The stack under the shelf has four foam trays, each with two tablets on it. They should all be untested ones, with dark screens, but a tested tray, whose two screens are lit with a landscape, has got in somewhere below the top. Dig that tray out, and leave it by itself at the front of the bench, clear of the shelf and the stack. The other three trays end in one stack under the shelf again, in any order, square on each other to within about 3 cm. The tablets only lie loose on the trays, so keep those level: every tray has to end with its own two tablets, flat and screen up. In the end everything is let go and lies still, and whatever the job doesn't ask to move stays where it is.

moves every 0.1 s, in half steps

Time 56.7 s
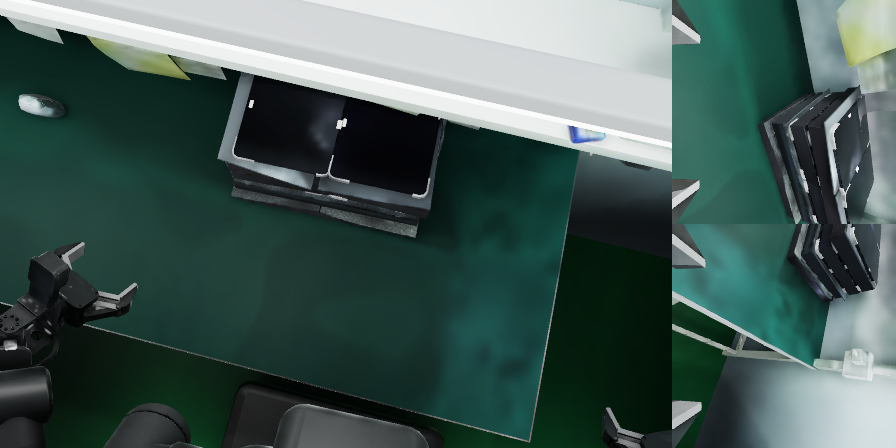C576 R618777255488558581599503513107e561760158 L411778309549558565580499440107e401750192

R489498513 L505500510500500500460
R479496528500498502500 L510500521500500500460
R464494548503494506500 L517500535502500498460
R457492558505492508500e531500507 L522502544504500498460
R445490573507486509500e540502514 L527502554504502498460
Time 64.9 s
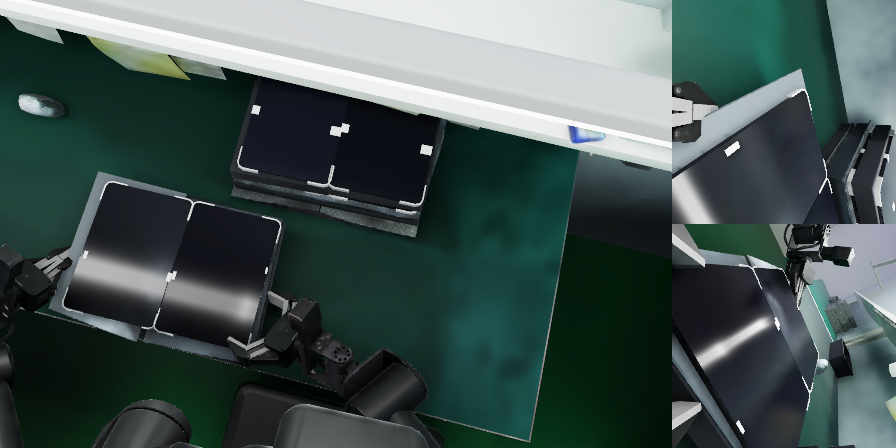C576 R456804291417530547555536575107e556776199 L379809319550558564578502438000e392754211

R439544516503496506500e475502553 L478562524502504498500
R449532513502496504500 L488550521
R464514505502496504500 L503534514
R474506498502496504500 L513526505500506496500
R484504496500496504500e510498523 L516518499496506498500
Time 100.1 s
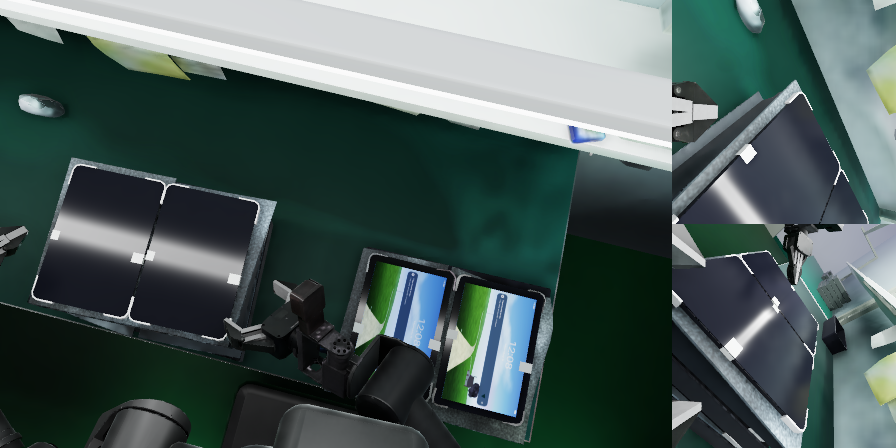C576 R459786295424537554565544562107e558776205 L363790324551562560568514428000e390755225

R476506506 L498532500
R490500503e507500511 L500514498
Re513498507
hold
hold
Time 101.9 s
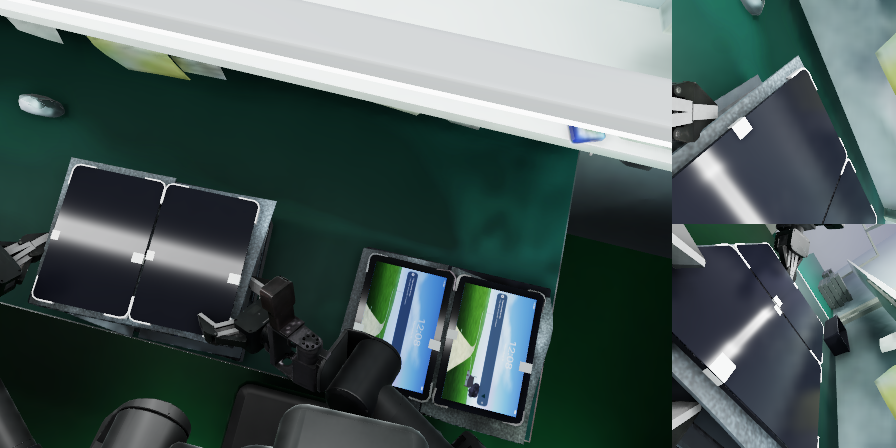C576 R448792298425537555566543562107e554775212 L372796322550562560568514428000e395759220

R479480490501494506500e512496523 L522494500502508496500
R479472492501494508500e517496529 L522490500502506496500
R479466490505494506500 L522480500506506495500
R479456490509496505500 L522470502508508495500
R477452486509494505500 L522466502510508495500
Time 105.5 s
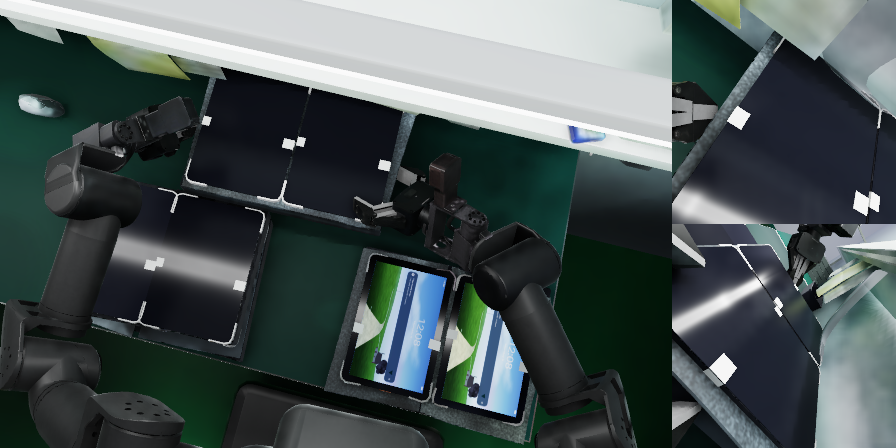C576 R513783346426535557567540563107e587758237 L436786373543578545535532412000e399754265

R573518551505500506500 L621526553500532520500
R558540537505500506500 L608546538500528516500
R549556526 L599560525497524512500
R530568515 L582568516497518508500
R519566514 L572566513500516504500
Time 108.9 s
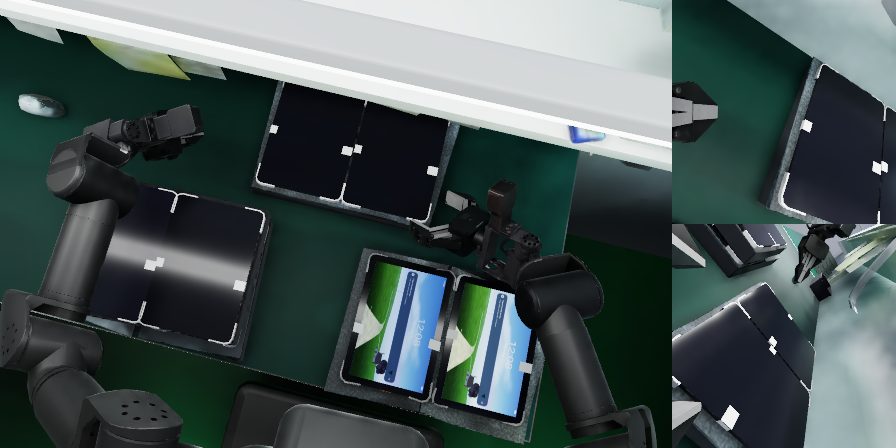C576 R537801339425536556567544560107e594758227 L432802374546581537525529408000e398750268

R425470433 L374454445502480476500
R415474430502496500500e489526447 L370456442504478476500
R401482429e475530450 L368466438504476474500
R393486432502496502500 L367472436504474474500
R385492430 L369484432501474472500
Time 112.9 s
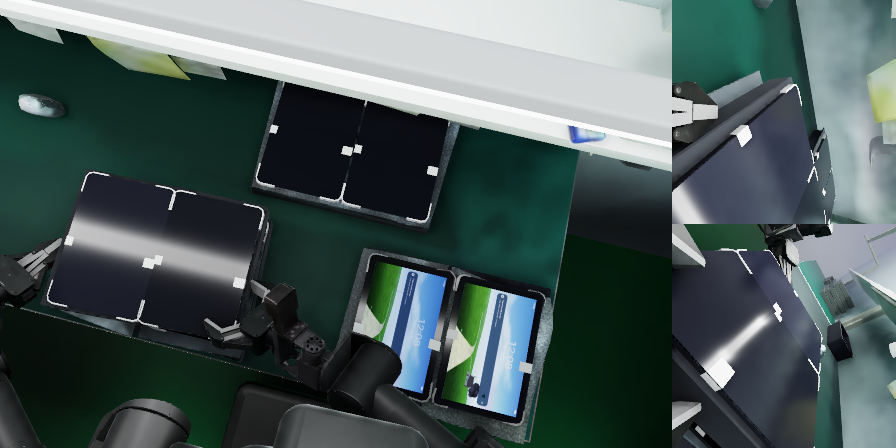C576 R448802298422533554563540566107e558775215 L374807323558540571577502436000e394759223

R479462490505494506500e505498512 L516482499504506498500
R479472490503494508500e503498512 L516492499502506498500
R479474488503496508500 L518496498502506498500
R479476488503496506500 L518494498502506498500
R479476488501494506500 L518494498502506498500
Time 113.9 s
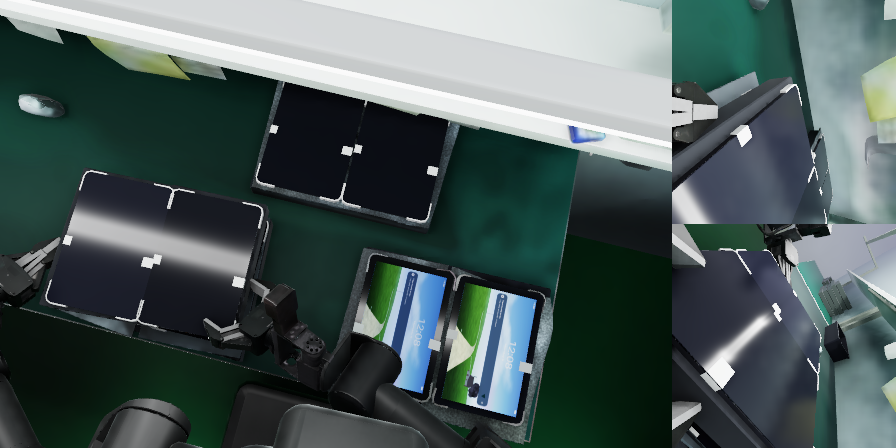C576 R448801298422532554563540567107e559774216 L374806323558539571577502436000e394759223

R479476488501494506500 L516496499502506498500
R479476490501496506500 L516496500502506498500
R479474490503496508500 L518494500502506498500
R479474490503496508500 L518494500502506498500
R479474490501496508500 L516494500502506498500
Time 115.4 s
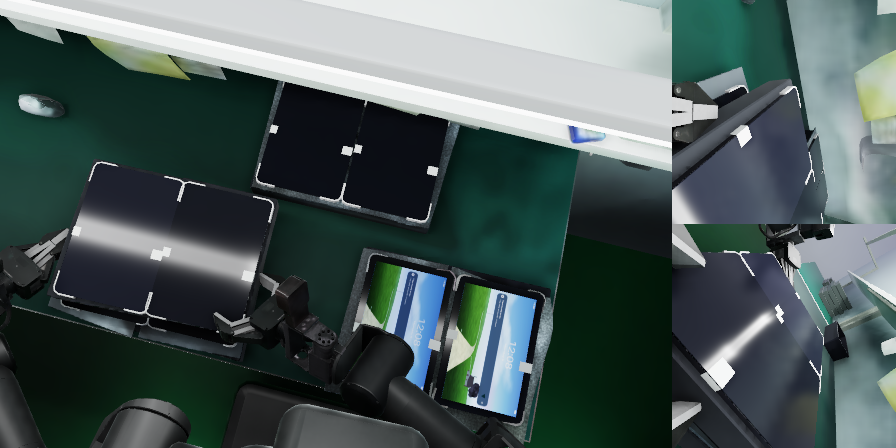C576 R454799301422533553562541567107e564773218 L380803327558539572577502436000e396760221

R556458545505496506500 L599480547502510500500
R565460550505496506500e551482527 L609478552504512502500
R578462557505498506500 L622478561504516502500
R584464560505498506500 L629478566504518502500
R589468566503498506500 L635478572506518503500
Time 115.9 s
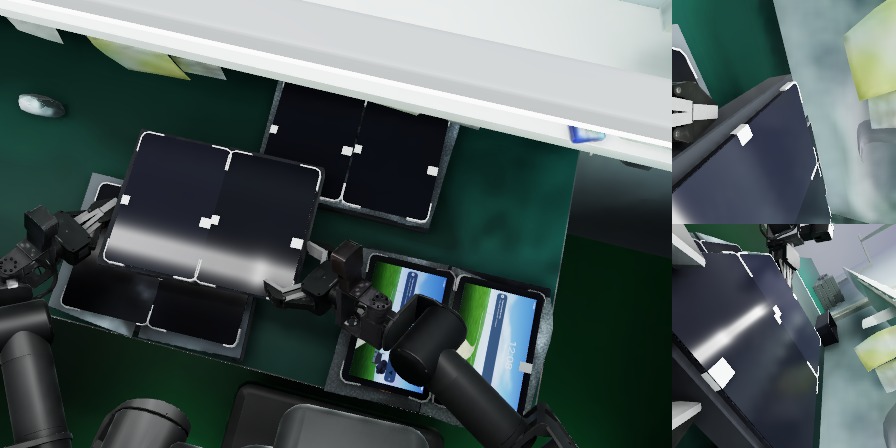C576 R474795314422532554562540567107e576769222 L400801340560541569574504433000e399763224

R593472570502498504500 L639478573506520503500
R597476571 L643480573504522504500
R597476573504498504500 L644480575506520503500
R595478573505498506500e516482525 L644482575506520503500
R593478574505498506500e509484527 L641484573506520503500
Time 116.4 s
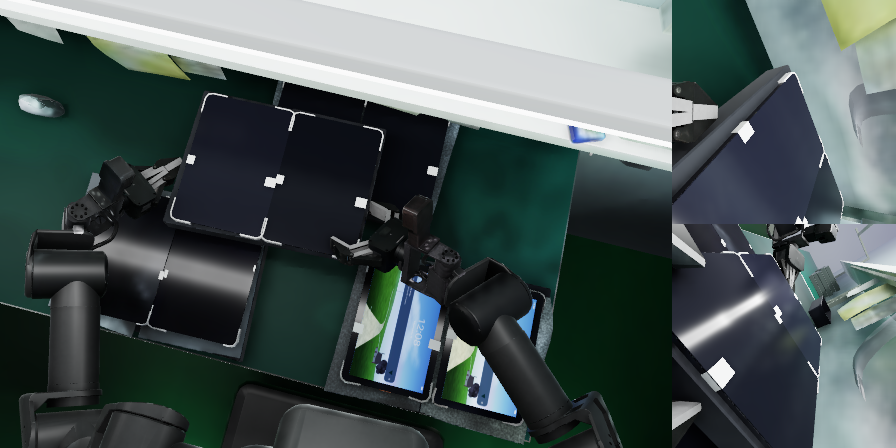C576 R505795334422532554563540567107e586762229 L431800361564544562565511425000e405766241

R587484570 L635488570504518504500
R583484569 L631492566504516502500
R576488563 L624494561504514500500
R570490560 L616496555504514500500
R555492553 L601500547504510498500
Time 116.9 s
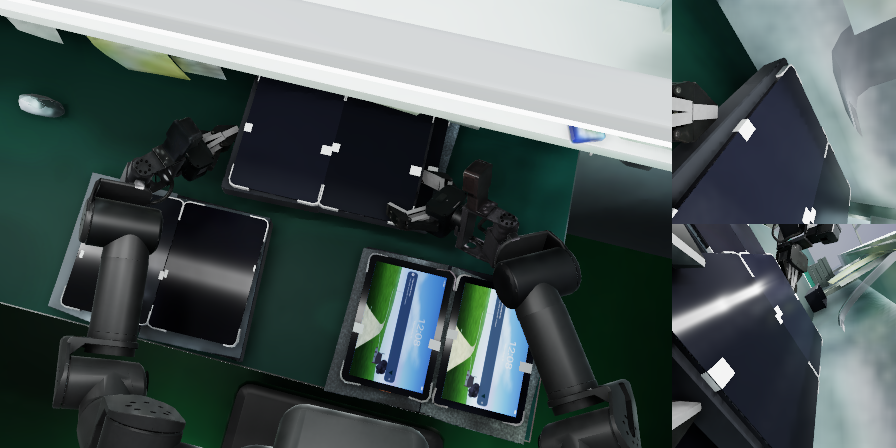C576 R529797349422532554563540567107e588757238 L455802377567547558559515420000e414766259

R543494548 L590500540504506496500
R525498536 L571506527502506496500
R513502527 L558506521504506496500
R493506513504498504500 L539510510504504496500
R482508504502498502500 L528514499
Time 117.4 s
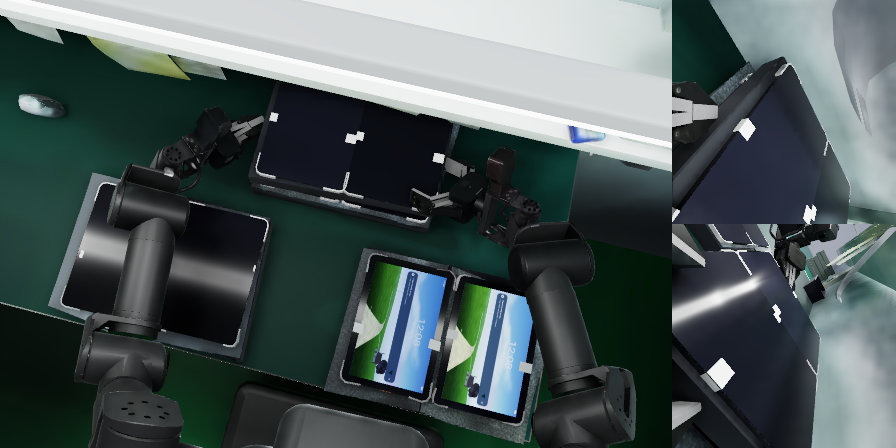C576 R538802356423532555564540566107e585754245 L464807382567546558558515420000e421765267

R480510496498496502500 L518512496498504498500
R484510496496496502500 L514510495494502501500
R496498498496498502500 L502496502
R508494497 L491492507500500500500
R522484494496500502500 L477482510498500500500
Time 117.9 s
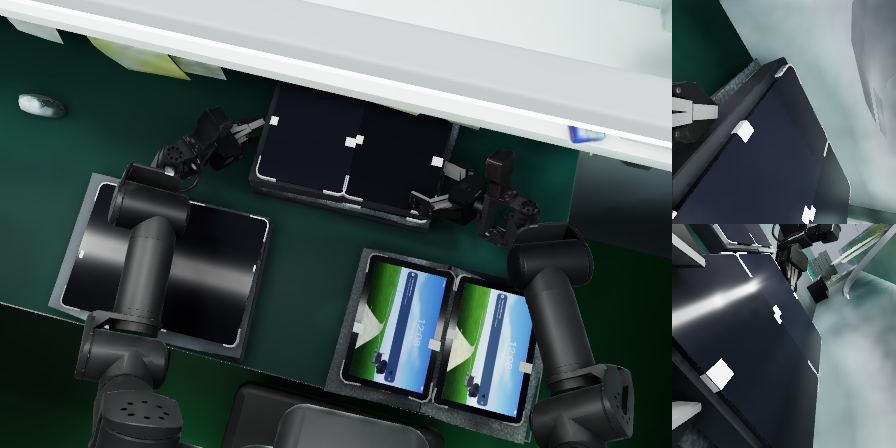C576 R538804355422533554563542565107e585754245 L464809382567549556558513419000e422765267

R533476493 L465474511
R524480498 L473478511
R508492499 L488488505
hold
hold
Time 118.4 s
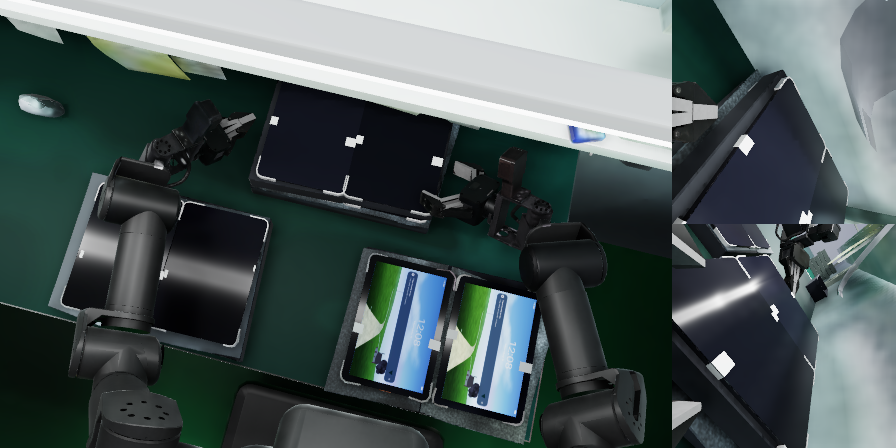C576 R543801354423534554564543564107e589753243 L460806383567550555558513419000e419764268

hold
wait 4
R507486489 L481498492498498500500
R514474479 L462494483
R511460467 L435492472498498502500
R496454456 L422490465498496502500
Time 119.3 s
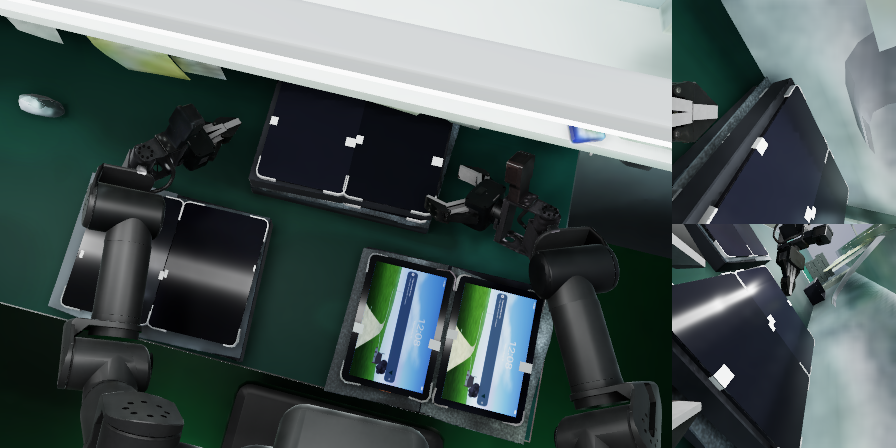C576 R544796350423534554563544564107e593753239 L453805380567550555558511420000e415764265

R475452446500498498500 L404490457496492500500
R462456439 L395490450494492501500
R438466434 L378490443494490503500
R423478431 L374490440494488503500
R403496427498496500500e480536454 L367494436494488503500
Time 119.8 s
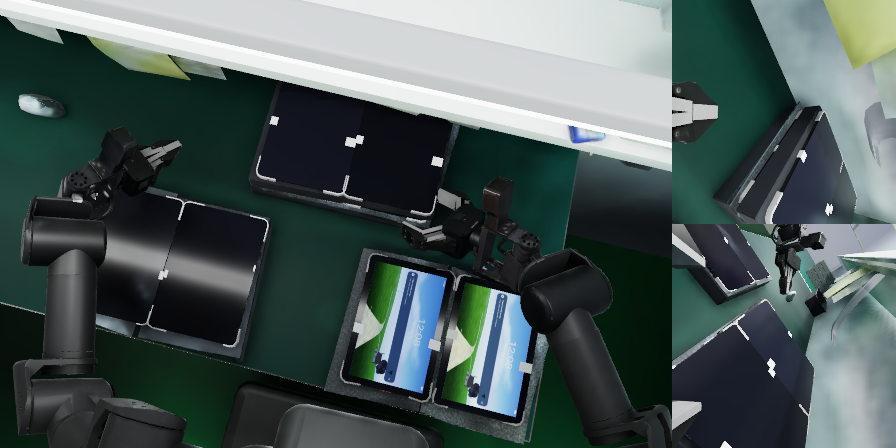C576 R530786334423535553563543564107e598755225 L423801366562553558565508424000e401762250

R395508428e468542457 L365496434492488501500
R379518427 L365500430492486501500
R372528426498498500500 L367504430492486503500
R362540425 L373512428492488503500
R361544427 L373516430492486501500
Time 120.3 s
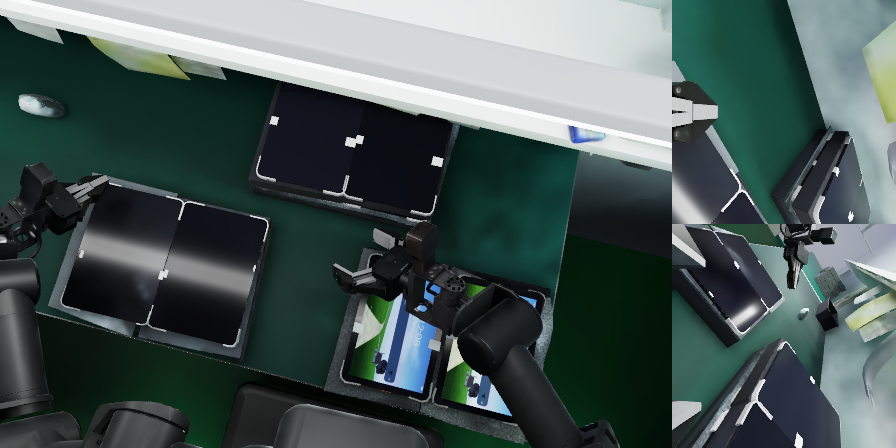C576 R500793317423536552564542565107e587765217 L390802349555557561572503431000e392758237

R363550427 L385528430494486501500
R367552430496496500500e417540468 L393532432494488501500
R375556435e417534472 L411544432492490501500
R384554441 L422550437494490501500
R400556445 L444558443496492500500
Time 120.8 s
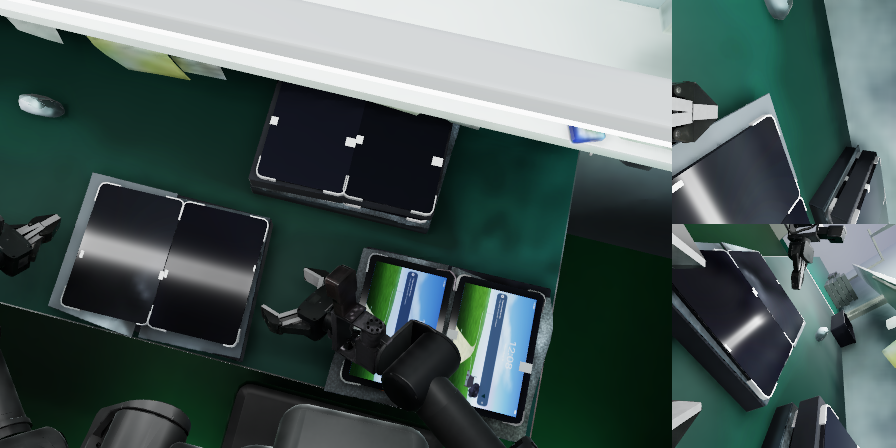C576 R470805302422536551563543565107e569773210 L368811333550560563578501437000e389755232

R411552450 L461562445496494500500
R436548462 L482558456
R453542468 L493550465
R478526482 L500530482
R491510491 L503514492
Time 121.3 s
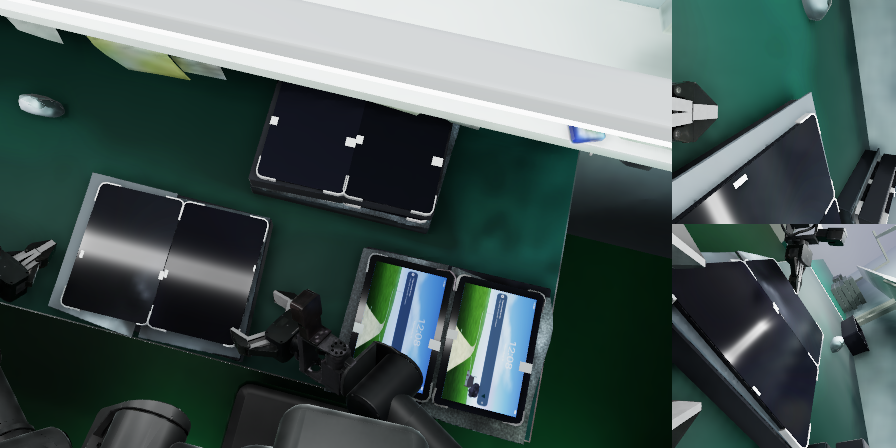C576 R457815295422537550562544565107e561775208 L364821324548561563579500439000e390756232

L504504500
L504504500
L502504498
L502504498
L502504500
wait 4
R490508503 L510500497
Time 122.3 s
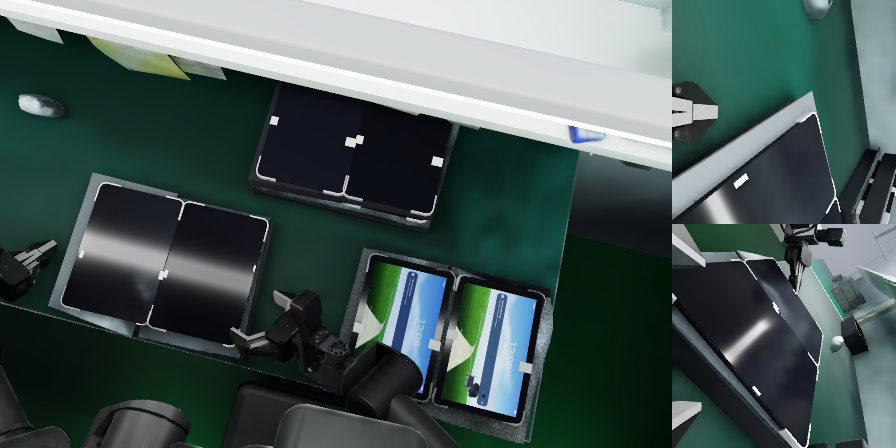C576 R457815295422537550562544565107e561775208 L364822324548561563579500439000e390756232

R482518504 L518498494
R472522505 L527506491
R467522507 L531512491
R463510508e481498530 L535512491
R464500505e489498531 L535506491
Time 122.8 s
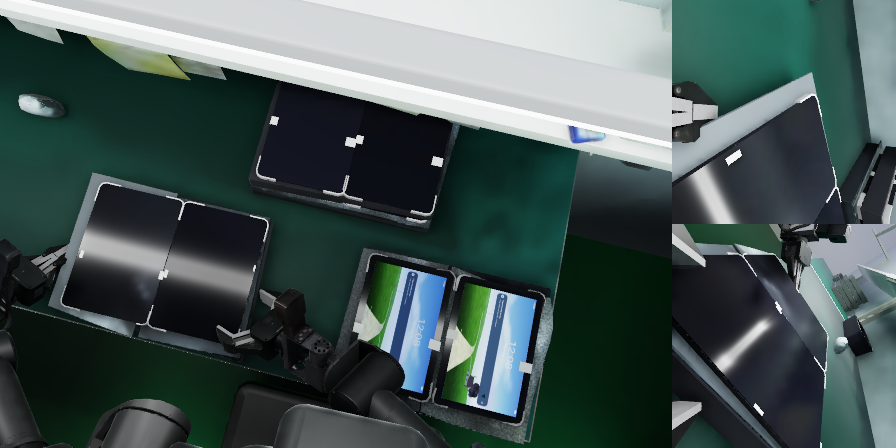C576 R450819296422537551562544564107e555775211 L371823323548561563579500439000e393759226

R474490502502496502500 L528502493498502500500
R480484496502496504500 L520502494498504498500
R482478496503496506500 L520496498500506496500
R480472498503496506500 L518492500502506496500
R480462498505496506500e512496519 L520482500506506495500
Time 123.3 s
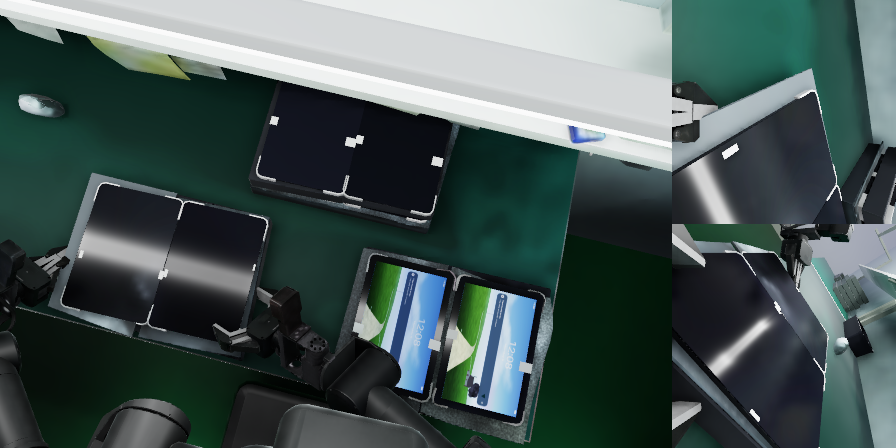C576 R449819297422537551563543565107e555775214 L372823322547562563580500440000e394759224

R480454498509498505500e516496521 L520472502508506495500
R480450496511496505500 L520468502508506495500
R477452492509496505500 L518470502508506495500
R479462494505496506500 L518482500506506495500
R479470494503494506500 L518490500504506496500
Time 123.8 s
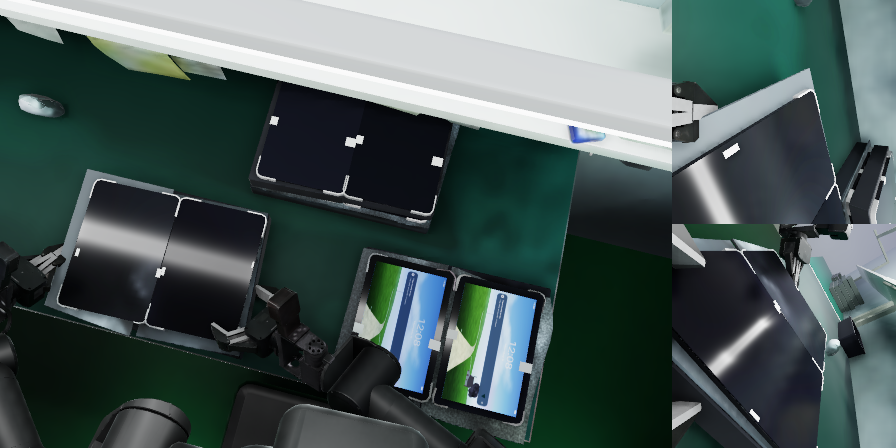C576 R449815298423536553564540566107e558775216 L372819322548559566580502440000e394759222

R481474494503496506500 L520494500502506496500
R479472494503496508500 L520494500502506498500
R479472494503496508500 L520494500502506498500
R479474494503496508500 L520494502502506498500
R479474494503496508500 L520496502502506496500
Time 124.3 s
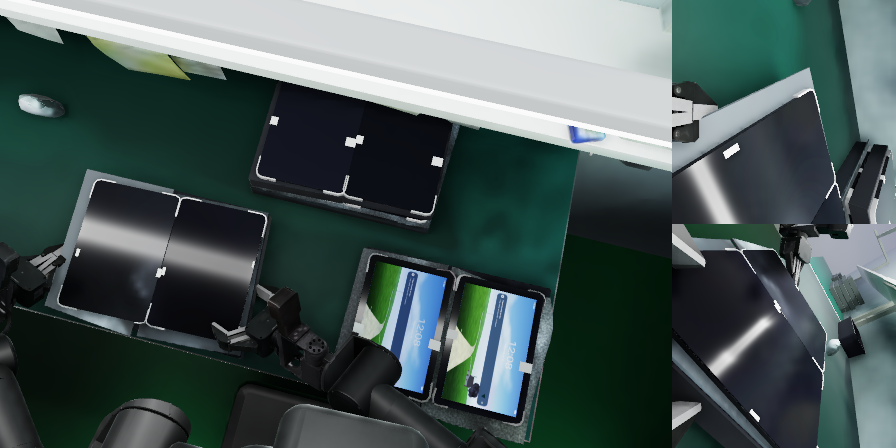C576 R449815298423536553564540566107e558775216 L372819322548558566580502440000e394759222

R479474492503496506500 L518496502502506496500
R479474492503496506500 L518496502502506496500
R479474492503496506500 L520494502502506498500
R479476492503496506500 L520492502502506498500
R479476492503496506500 L520494502502506498500
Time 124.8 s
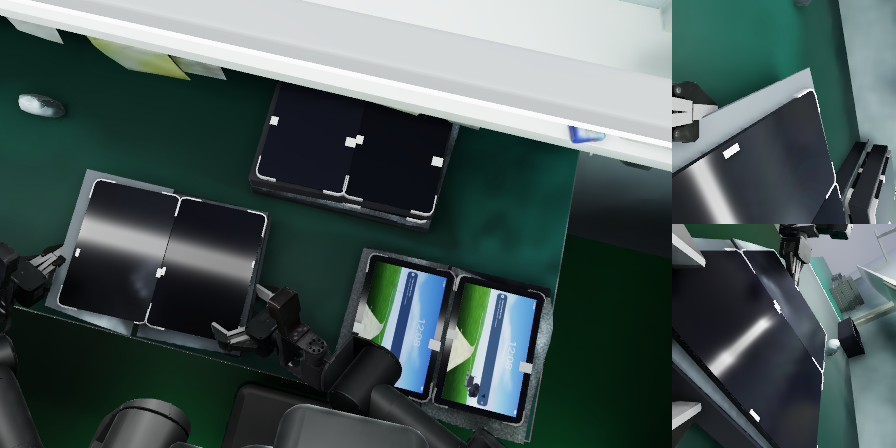C576 R449815298423536553564539566107e558775216 L372819322548558566580502440000e394759221

R479474492503496506500 L520494502502506498500
R479474492503496508500 L520494502502506498500
R489456487501496508500 L532476499502506496500
R500438482501494508500 L544458494502506496500
R515414485503494508500 L560434494504508496500
R525404486503496508500 L572424493504508496500
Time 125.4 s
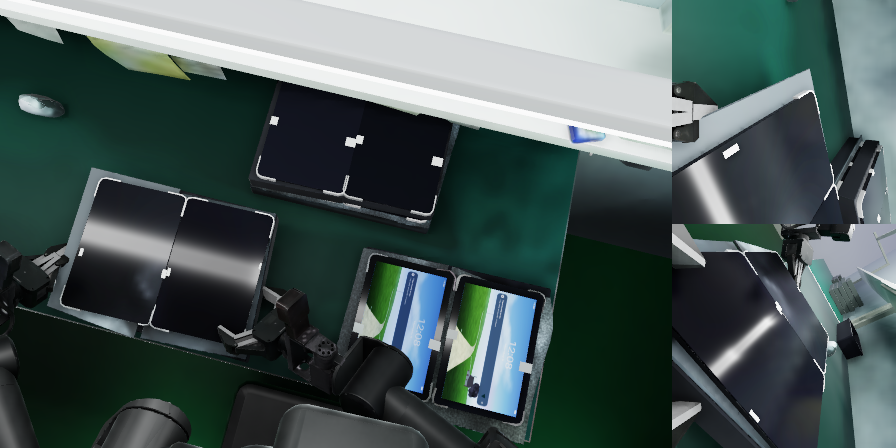C576 R454807295423536552563540566107e565774215 L378811321548559565580501440000e396758215

R537394492505496508500 L586414498506512495500
R546392494503496508500 L597410501506514495500
R557392505503496510500 L610410514510518495500
R563396512505496510500 L618412519514520495500
R575412527505496508500 L628424534513522493500
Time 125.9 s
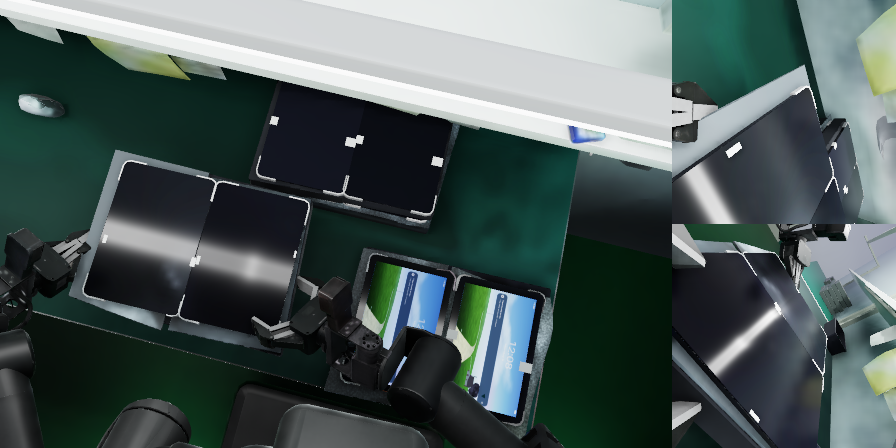C576 R470790297422535552563541566107e578770214 L393794323551556565577504436000e398758208

R582426539505496508500 L635438544513524493500
R588442556505496506500 L642452559515528493500
R588452564505496506500 L643460567517528492500
R591464576505498506500e530478517 L646472577517528492500
R592472580505498506500e520482520 L646478581515526493500e502518586
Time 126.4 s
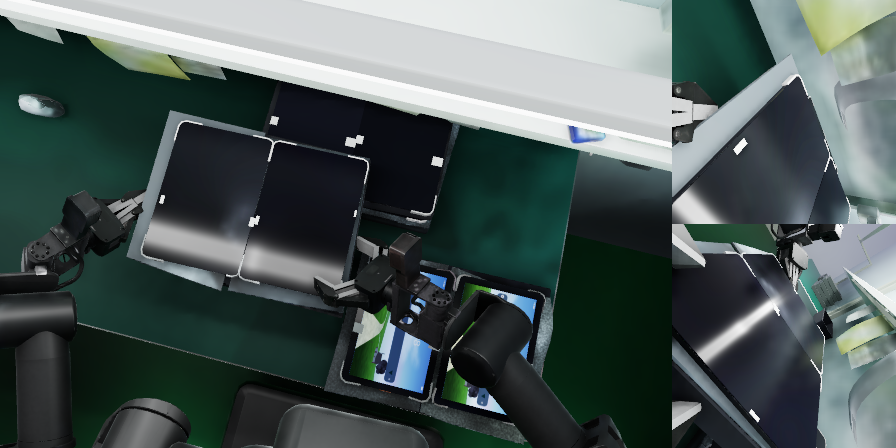C576 R498781315422534553562540567107e592762219 L422786341561547563567512426000e399762222

R588478586505498508500 L643486585515526493500e507514596
R587480592505498506500 L641488587515526493500
R581484593505498506500 L633494588511522493500
R577484593505496506500 L627494589511520493500
R567488590505496506500 L616496584510516495500
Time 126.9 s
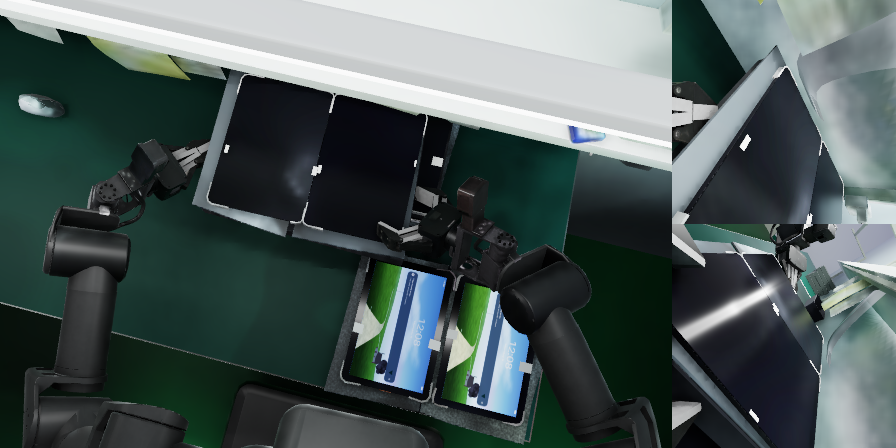C576 R524783338422533553562540567107e595756229 L447787365570540559558517420000e405765246

R558488587507498505500e478488560 L606498580508512495500
R543494574504498504500e471492555 L591498570506510495500
R534496567503498506500 L582500561506508495500
R519494552505496506500 L566504544504506496500
R510498537504496504500 L555508531502506496500
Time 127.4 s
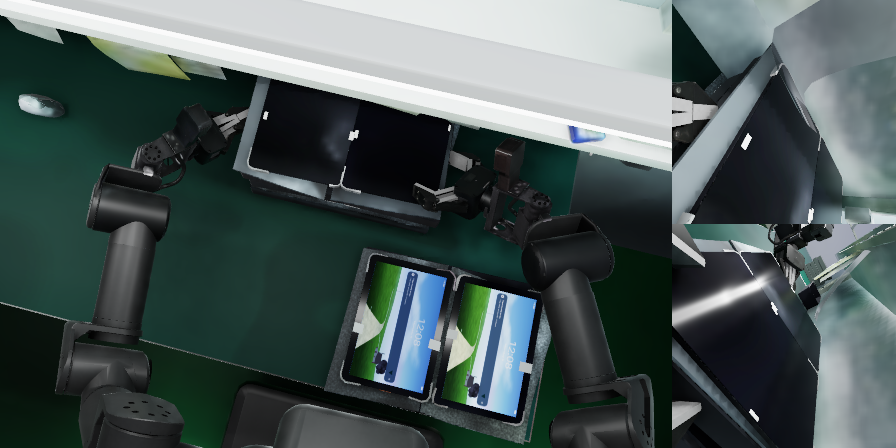C576 R538787354422532554563540567107e591753240 L462792381572539558556518419000e415765263

R492506517502496504500 L535510513
R480508504502496504500 L526512500
R480508496500496504500 L516514495500502498500
R483508494496496504500 L513512493496502500500
R492498497496498504500 L506500497496502500500
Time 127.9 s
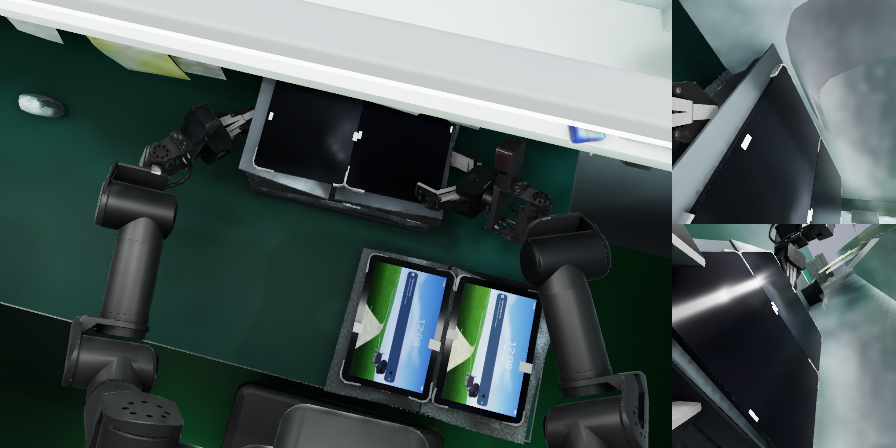C576 R540791355423533554563541566107e590753242 L463796382571540557556517419000e417764265

R500494500498500502500 L498494502498500502500
R514484497496500500500 L484484505498500502500
R528472493496498502500 L471474507496500500500
R524476498 L475478508
R512492501 L486488505
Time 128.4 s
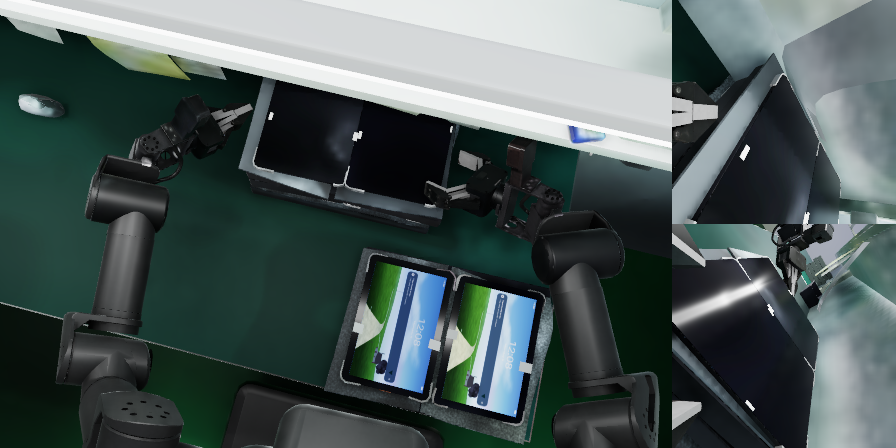C576 R543788354422534552562543565107e592751242 L460793383571542556555515418000e415763266

L498496502
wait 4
R507494487 L485494489500500500540
R514488473 L470490479500500500540
R522484452 L456486462500500502540
R520482436 L453484452500500500540
